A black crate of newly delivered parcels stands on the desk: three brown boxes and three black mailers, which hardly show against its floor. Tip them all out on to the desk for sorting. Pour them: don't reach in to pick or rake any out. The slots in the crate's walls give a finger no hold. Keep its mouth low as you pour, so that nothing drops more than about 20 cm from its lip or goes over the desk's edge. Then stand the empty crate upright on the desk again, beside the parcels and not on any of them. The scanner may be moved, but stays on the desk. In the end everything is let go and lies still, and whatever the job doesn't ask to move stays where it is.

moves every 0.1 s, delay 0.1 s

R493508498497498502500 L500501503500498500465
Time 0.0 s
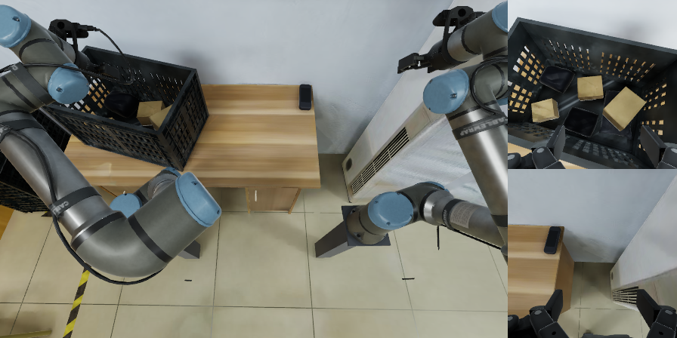C564 R621638403498586551600501502088 L378643398500588548600501499088

R486516497493497503500 L500502506499497500465
R469535491485493508500 L500504513499493499466
R457546486479491511500 L500505517498490498481
R443555476473489516500 L501506524498485498500
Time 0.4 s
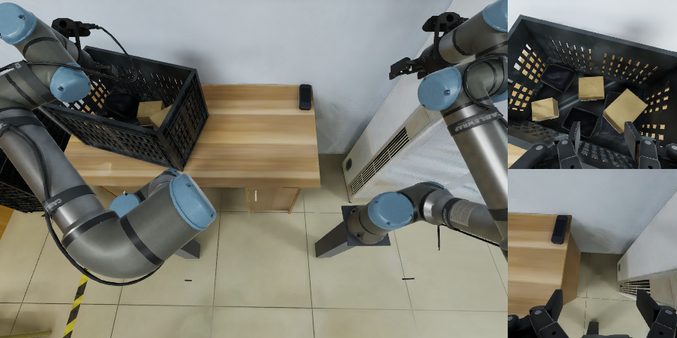C564 R611649400487592536599511509088 L378644402497588547600500506053

R438556470469490518500 L501507527497484498500
R435549463467492520500 L501508529497482498500
R436542461466493521500 L501508529497482497500
R439529462466496522500 L501509530497482497500
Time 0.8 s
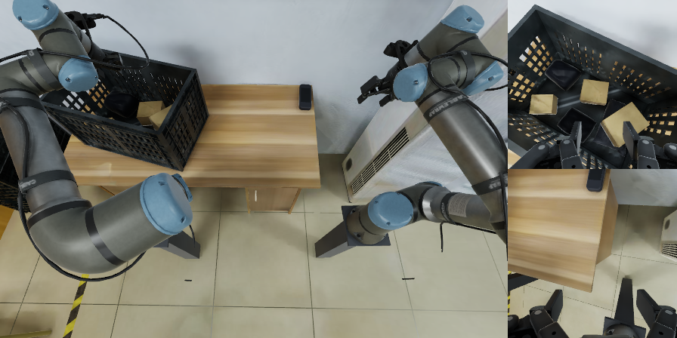C564 R588667387463593495592537510088 L379647412490590542596497528053

R441522465466499523500 L501508530497483498500
R444510472466503523500 L501508530497483498500
R447504477467505522500 L501508529497482498500
R451497487467508521500 L501508530497482497500
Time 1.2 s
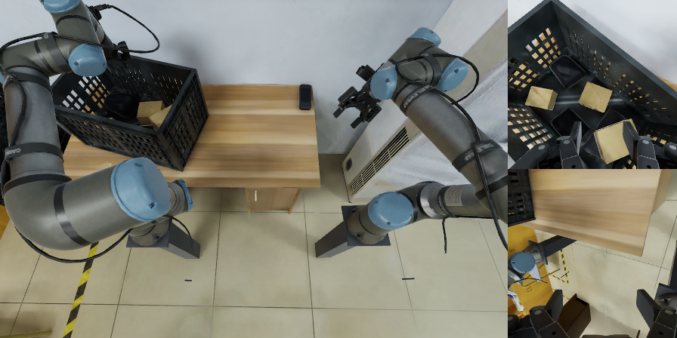C564 R568672375439568459578562486088 L379650423485592535587496549053

R453494494468511520500 L501508530497482498500
R457492507468514519500 L502508530497482498500
R460493516469516518500 L502509529497482498500
R466497529469519516500 L502509529497482497500
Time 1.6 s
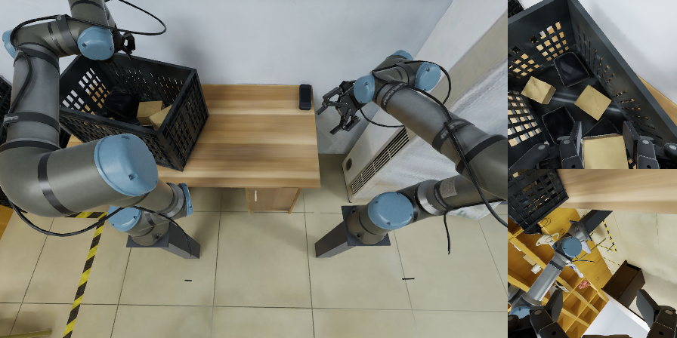C564 R551669376419531450556564448088 L379653433480594528574496568053

R469500536470522515500 L501509529496482497500
R475508546471524512500 L501508529496482498500
R479515552471525510500 L501509529497483498500
R486527559472527507500 L502509529497483498500
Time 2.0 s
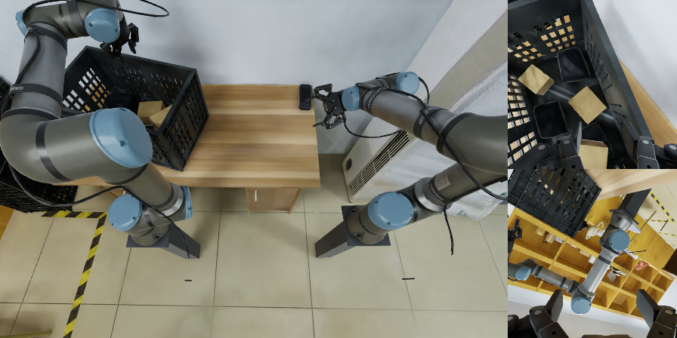C564 R541671391404501471527545415088 L379656444478596519556497583053

R492535561473528505500 L502509529497483497500
R500543559476527502500 L502508528497483498500
R505548555478526500500 L501508526497484498500
R508547545482523498500 L501506521497487498500
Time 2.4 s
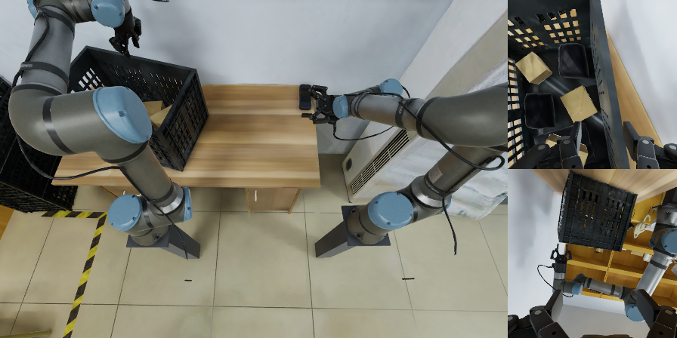C564 R539683410400493502497519402088 L380659453478597512540498592053

R510545537485520498500 L501505518498489498500
R509533523489513498500 L501504512499493499500
R507524516493509498500 L501503509499495500500
R503511506497503499500 L500502504
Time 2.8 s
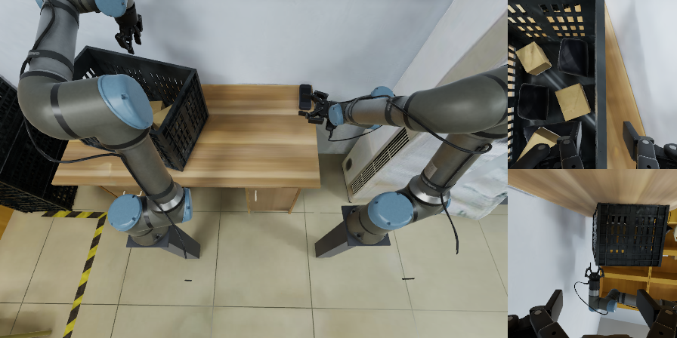C564 R543698423404499526473501404088 L380661459478597506527500596053

R501505503 L500501502
hold
hold
hold
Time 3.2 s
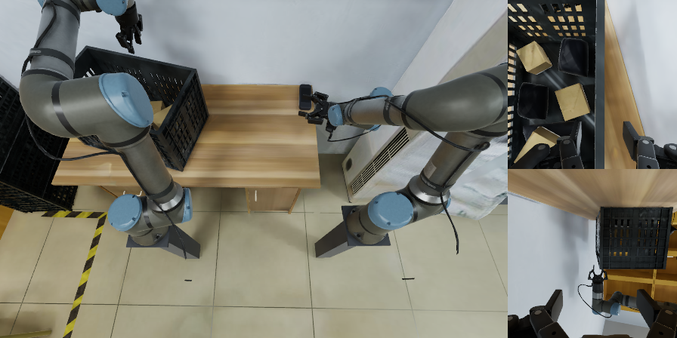C564 R543699424404500527473500404088 L380661460478597506527500596053

hold
L500511500
L501521500
L501538500
L501547500
L501549500
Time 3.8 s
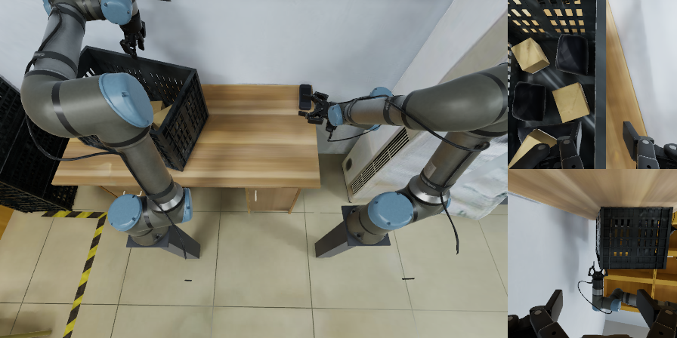C564 R543699424404500527473500404088 L380670460478597506527500596053

L501544500
L501529500500500500487
L500519500500500500487
L500508500500500500460
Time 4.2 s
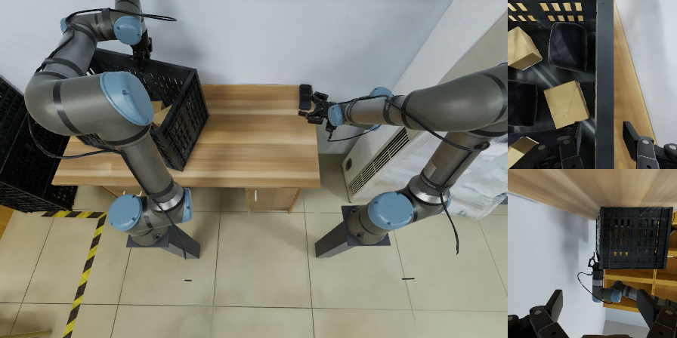C564 R543699424404500527473500404088 L380685460478597506527500596047

L500506500500500500460
L500503500500500500461
L500502500500500500476
L500500499500500500485
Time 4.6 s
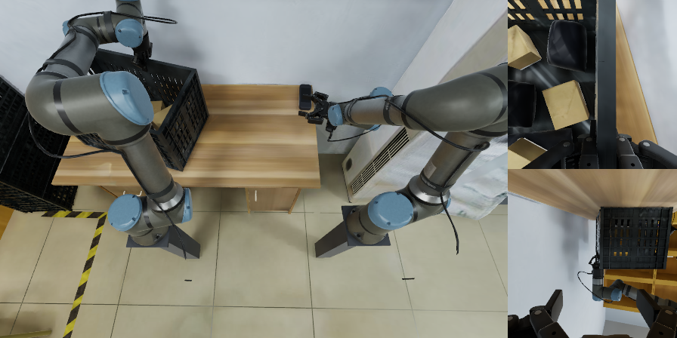C564 R543699424404500527473500404088 L380686460478597506527500596015

L500500499500500500485
L500500499500500500485
L499495495502500499490
L498489492503500498490
L495478483507500497490
L493469479511500497490
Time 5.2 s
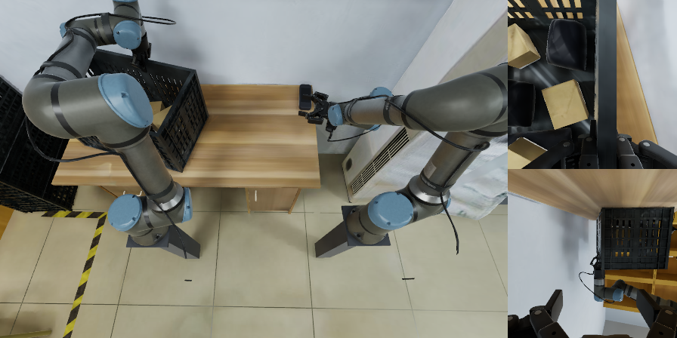C564 R543699424404500527473500404088 L380685457480598508527498596016

L491463473514500497490
L491463473514500496490
L492465477513500496490
L493467481513500496490
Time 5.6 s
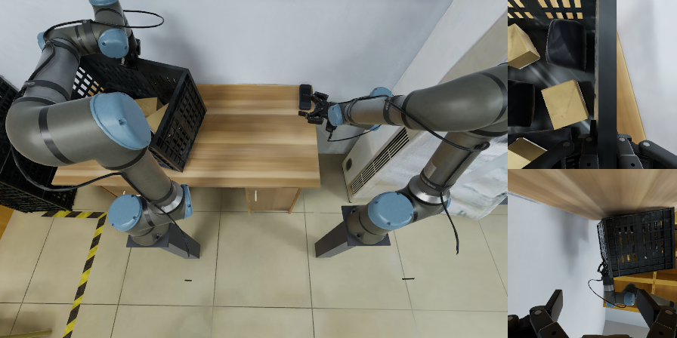C564 R543699424404500527473500404088 L377673448484596523526482595016

L494471484512500497490
L494473484512500497490
L495475485511500497490
L495476486511500497490
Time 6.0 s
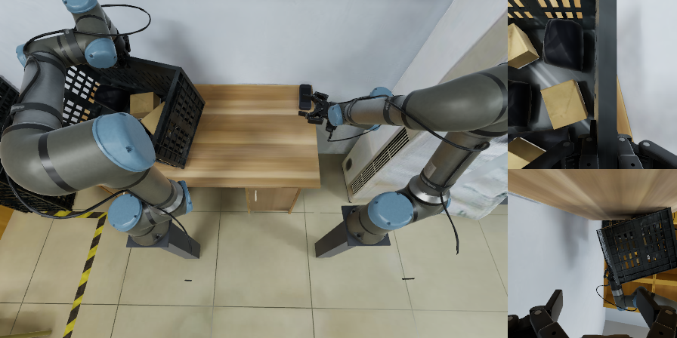C564 R543699424404500527473500404088 L375663441488592538525466591016

L495477486511500497490
L495478487511500497490
L495479488511500498490
L496480488511500498490
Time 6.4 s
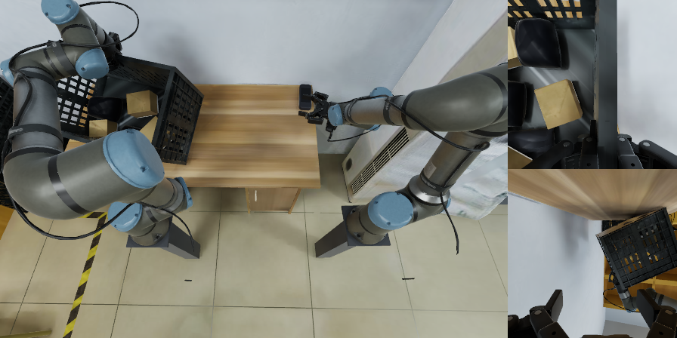C564 R543699424404500527473500404088 L373657436492588548523455586016

L496481489510500498490
L496482489510500497490
L497483491509500498490
L497483490509500498490
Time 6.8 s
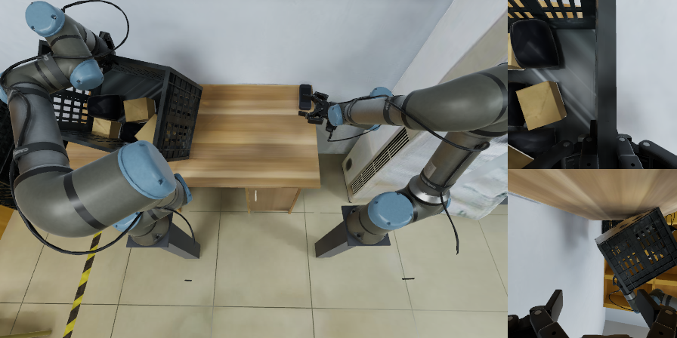C564 R543699424404500527473500404088 L372652432494582557522445581016

L497482490509500498490
L496482489509500498490
L496481489509500498490
L496480490509500499490
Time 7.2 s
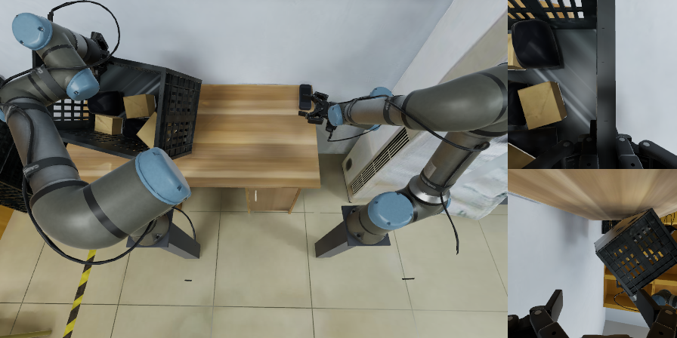C564 R543699424404500527473500404088 L371647427497575566519436574016

L497478491508500499490
L498478492506500499490
L498473494505500499490
L498468494505500499490
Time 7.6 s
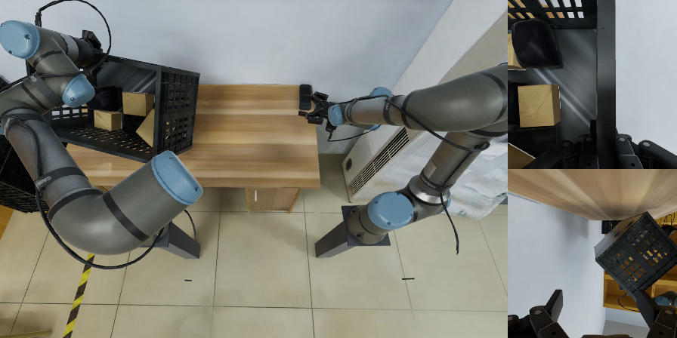C564 R543699424404500527473500404088 L370641424498570571518430570016

L498468494505500500490
L499471494505500500490
L499478496504500500490
L500481497503500500490
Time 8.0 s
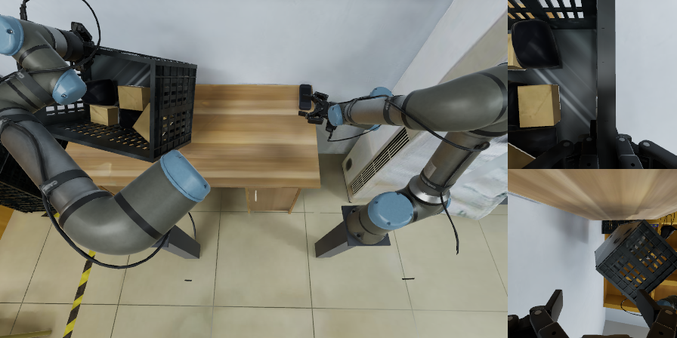C564 R543699424404500527473500404088 L369632422499567575517427566016

L500488499
L500491500
L501494500
L501494500
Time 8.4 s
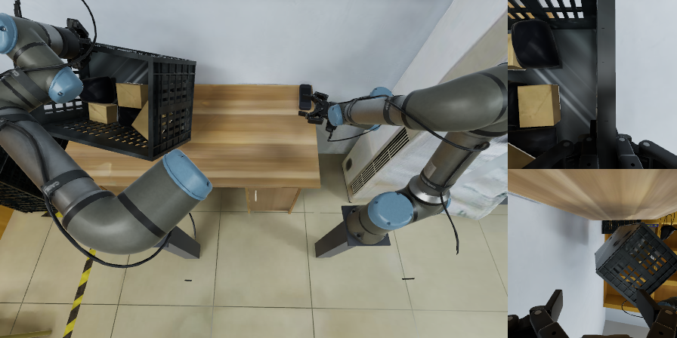C564 R543699424404500527473500404088 L369630422499566575516426566016

L501494500
L501495501
L501495501
L500495500
L500496500
L500496500
L501496501
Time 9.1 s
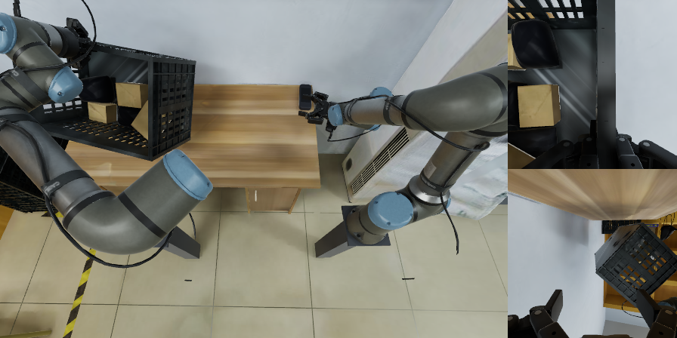C564 R543699424404500527473500404088 L369630421499566575516426565015

L501496500
L501497500
L500497500
L500497501
L500497501
L500497500
L501497500
L501497500
L501497501
L500497500
L500497500
L500497500
L501497501
L501497501
L501497500
L500497500
L500498500
L500498500
L500498500
L503497500
L507496500
L516494500
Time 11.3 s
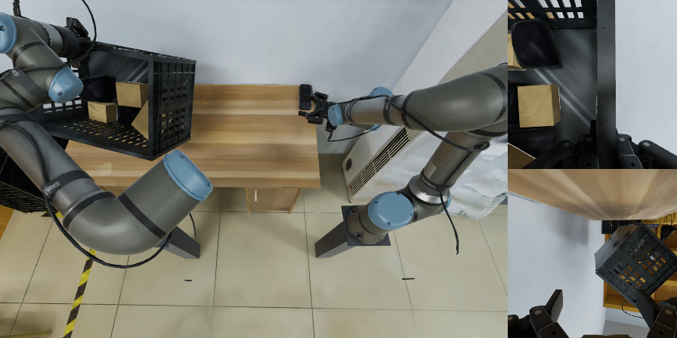C564 R543699424404500527473500404088 L369629421499566575517426565015

L522491499
L531488498501503501490
L536486496501505501490
L545484493501508501490
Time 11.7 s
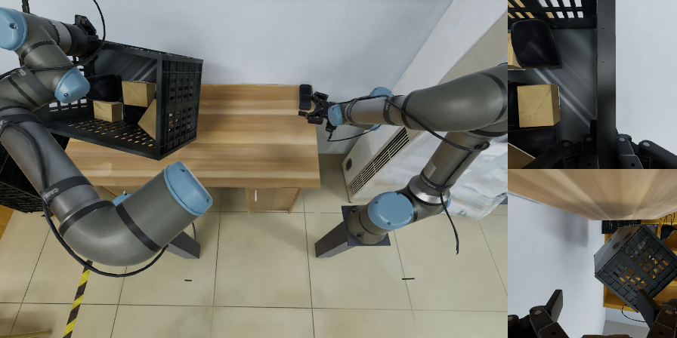C564 R543699424404500527473500404088 L380626421501566575519426564016

L550484490500509500490
L556482488500513500490
L560481487500515500490
L565480486501518500490
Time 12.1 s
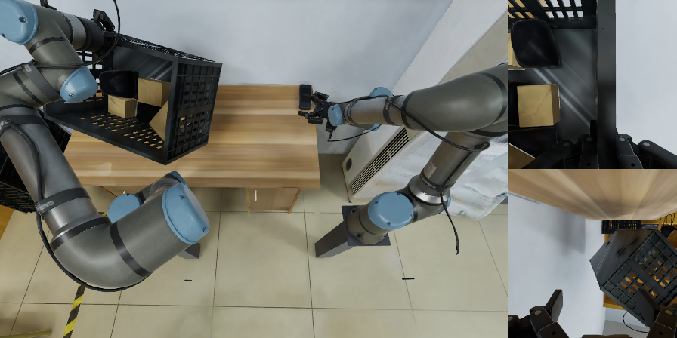C564 R543699424404500527473500404088 L399621418512566574528426561016

L567480485501519500490
L567479485501521500490
L567478485501522500490
R496501500 L564478487502522499490
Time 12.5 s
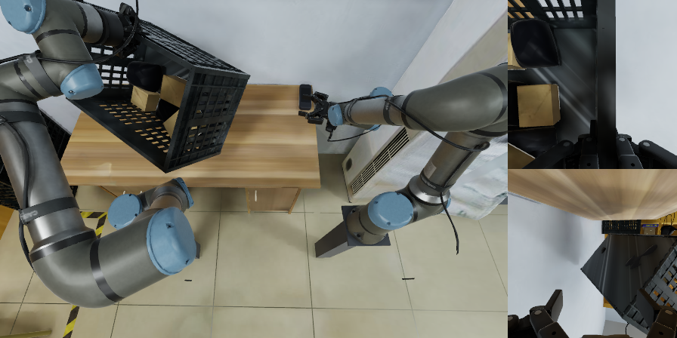C564 R543699424404500527473500404088 L424614413530566569542426552015

R491501500 L562478488503523498490
R479502501500498501500 L557478492503523497490
R471503501500497502500 L554478495503524497490
R459504502500496503500 L548479501502523496490
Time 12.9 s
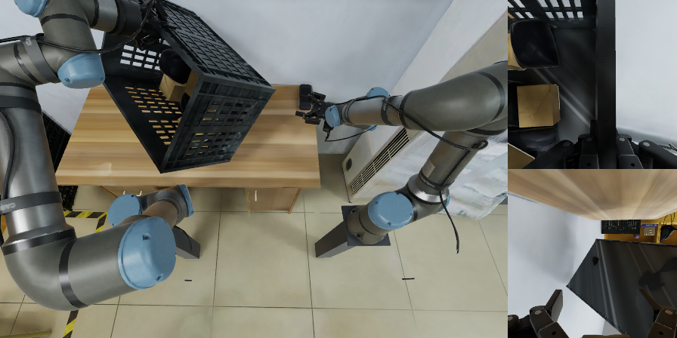C564 R537700424403499526474500403088 L445606410551562559553423535015

R453504502500496504500 L544480505502523496490
R445504502501495504500 L537481510502522496490
R442504502501495504500 L534482513502522496490
R437503503501494504500 L527484517502520495490
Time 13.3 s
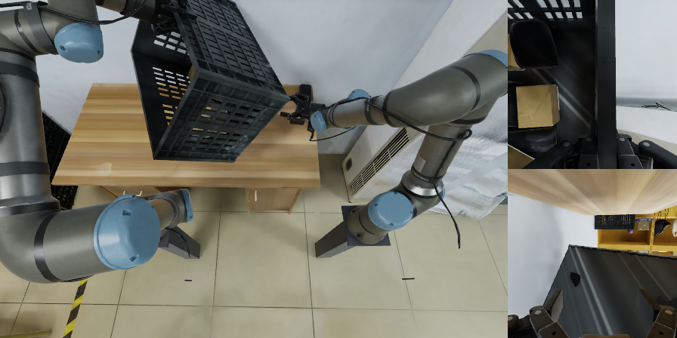C564 R518702424402494520480500402088 L459600413569558543557420518016

R434503503500494505500 L524485518501518495490
R433502503501493505500 L517487518501515496490
R433501502501494505500 L514488517500514496490
R436498503501494505500 L506492514500511497490
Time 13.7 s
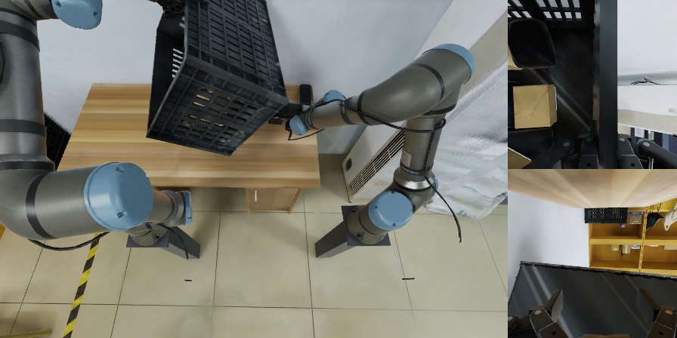C564 R497702425402489513487499401088 L466596419578555530555417507016

R437497502500494505500 L502492512500509497490
R443495502500494504500 L499495507501504498490
R446494501501495504500 L500496505
R455493501501496503500
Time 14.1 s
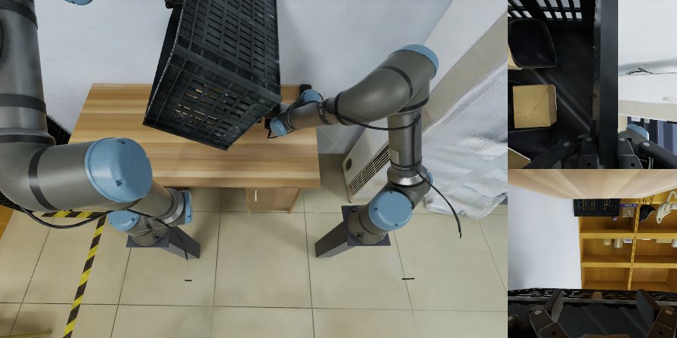C564 R473701426402482505495500400088 L466594423582552522553415501016

R461493501500497503500 L500498500
R474495501 L500498499
R481497500500498501500 L500498499
R492499500 L501498499
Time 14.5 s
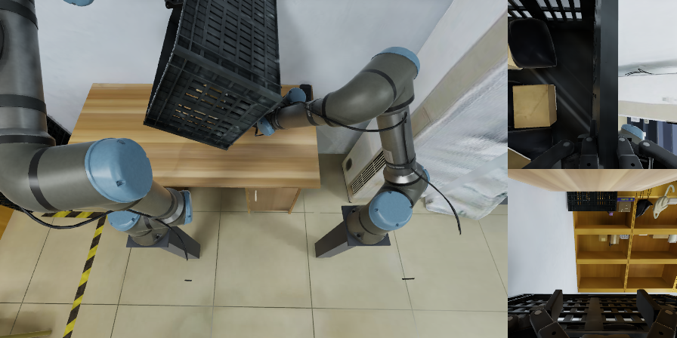C564 R462699426402479503497500400088 L466594423582552523553415501016

R496499499 L501498499
L501498499
L501498500
L501498499
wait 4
R500499500 L496501501500501498490
R501497501 L491503502499501497490
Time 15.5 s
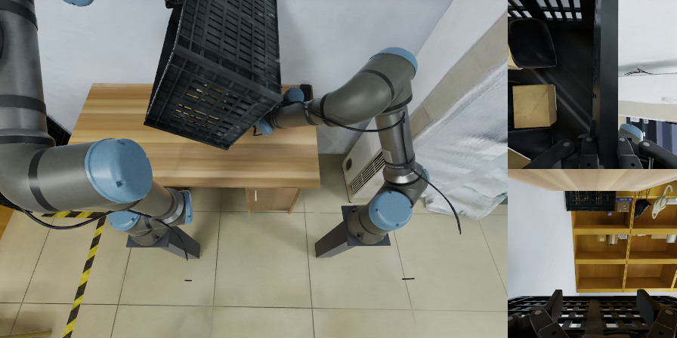C564 R461699426402479501499500400088 L466594423583551523553415501016

R502496502 L481508503499501493490
R503495503 L475512504499501491490
R504498505 L467516506500501488490
R504500505500500499500 L465517506499501488490
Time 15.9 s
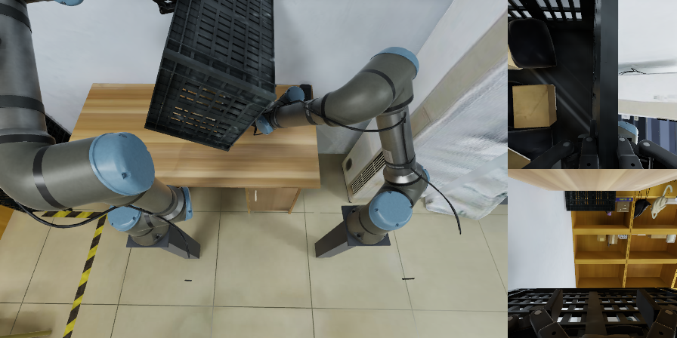C564 R462698426402480501499500400088 L459597424587544521545411501016

R504507505500500497500 L461522507499500487490
R503513505500500494500 L461524506498500488490
R503519505500501492500 L457531505499500487490
R503523504500501490500 L453537504499501486490
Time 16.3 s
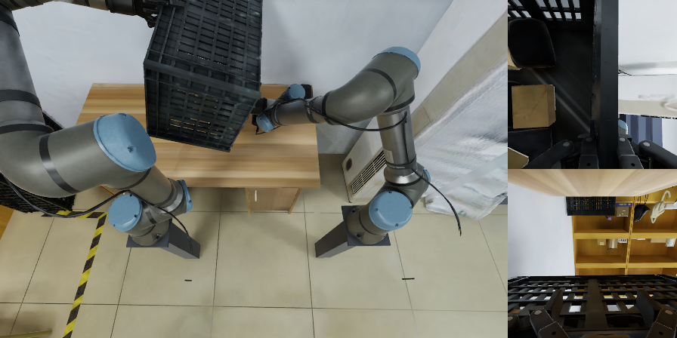C564 R463700427401484501499500400088 L446604425593530520530405501016

R504526502500501488500 L449545503499501484490
R504526502500500487500 L448548502499500483490
R505525501499500486500 L450550501498500483490
R506522502500500485500 L452549501499500483490
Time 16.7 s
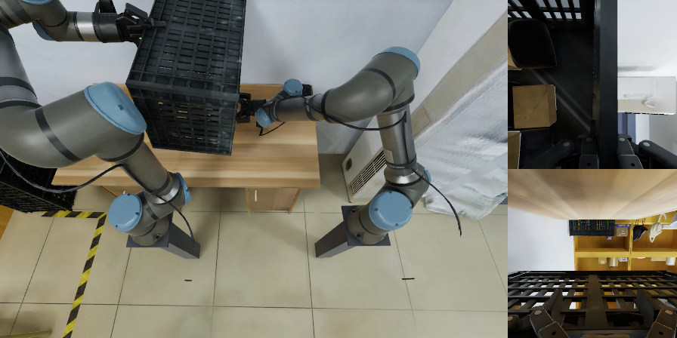C564 R464710428400500502498500400088 L427620426597511520511401501016

R508518501500500485500 L459547501499501483490
R509516502500500485500 L463545500499501484490
R512513501500500486500 L470544499498501484490
R514512502500500486500 L474543499498501485490
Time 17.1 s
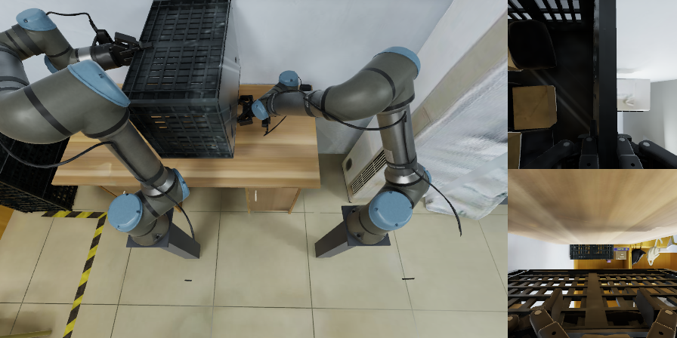C564 R467717427402520501498499400088 L413637427598491520491400501016

R517508502500500487500 L481540499499501485490
R517504502500500488500 L485536499499501486490
R521496501500500489500 L492527498499501487490
R524488502501500489500 L497519498499501488490
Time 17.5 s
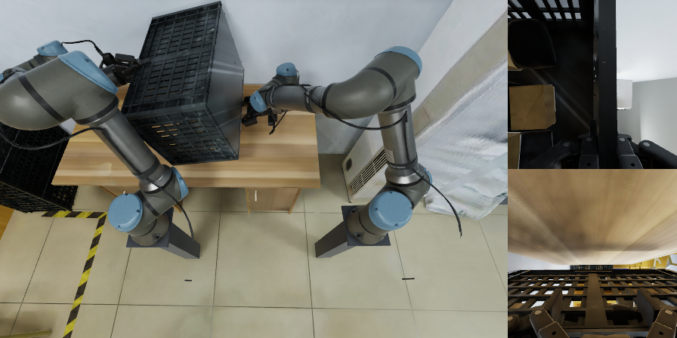C564 R474721427407537501499499400087 L406651427595475520474403501016

R527481502501500490500 L504510498499501489490
R527479502501500492500 L508507498499501489490
R525479501501500494500 L510503497499501491490
R522481501501500495500 L511502497499501492490
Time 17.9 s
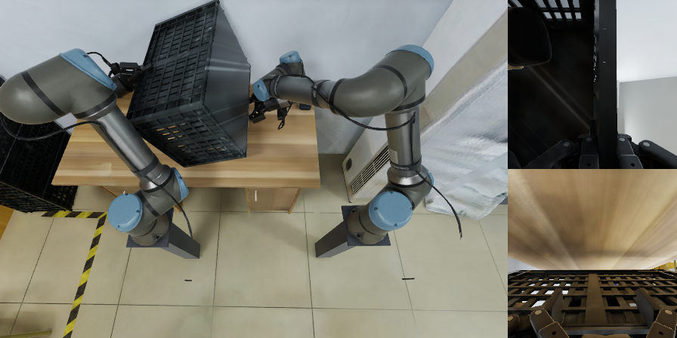C564 R484716427412548501498499400087 L407655427591463520462408502016

R520484501501500496500 L512500497499501494490
R519485501501500497500 L512500498499501495490
R519485501501500497500 L513499498499501495490
R519486501500500497500 L514499499499500495490
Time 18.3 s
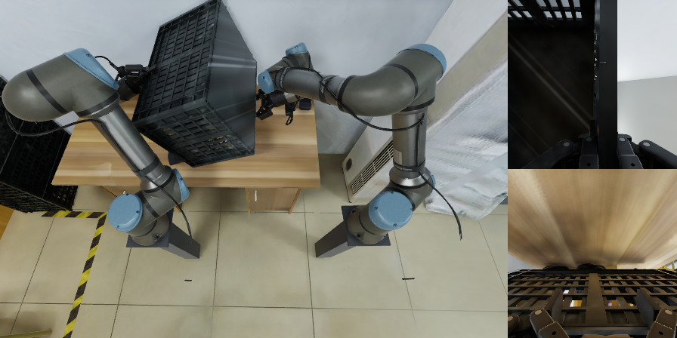C564 R492711427416554501498499400087 L412656427588457520456410502016

R522485501500500497500 L516498499499500495490
R525484501501500497500 L518498498500501495490
R531481500501500496500 L523498498500501494490
R535480500501500496500 L527498498499501494490
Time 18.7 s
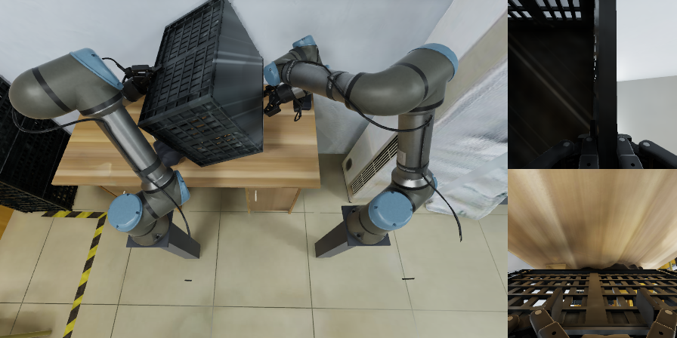C564 R500707427418557501498499400087 L417655427586453520452412502016

R540479499500500496500 L532497498499501494490
R541478500500499496500 L534497498499501494490
R543479499500499496500 L536496498499500494490
R542479500501500496500 L536496498499500494490
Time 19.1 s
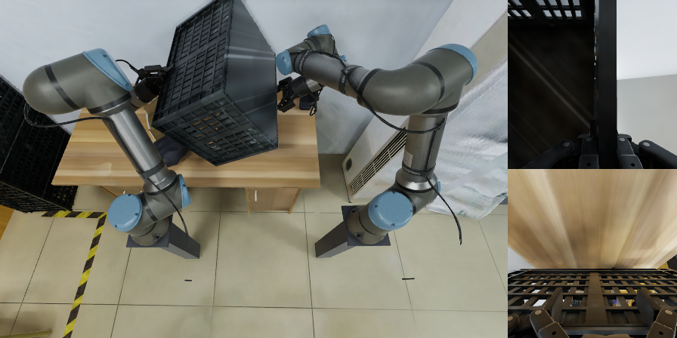C564 R517700427423563501498499400087 L430654426582447520446416502016

R540481499501500497500 L535496498499500495490
R537483499501500497500 L533496498499501496490
R531486499 L528496498499501497490
R527486500501500499500 L525495499499501497490
